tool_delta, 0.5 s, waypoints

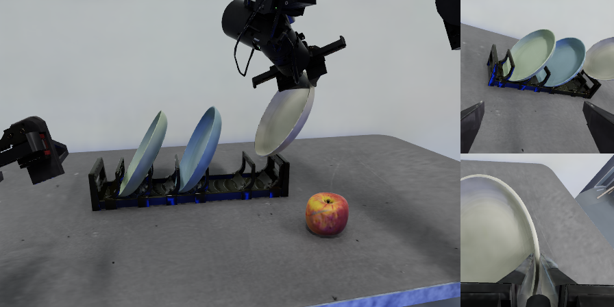R 155 76 706, 52 50 69, 85 -41 -34, 5. L -233 135 395, 19 19 96, 92 -38 -11, 90. Camera 314, 0 29 96, 100 0 0

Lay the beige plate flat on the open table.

R450537446536483501495 L507534575507494491484
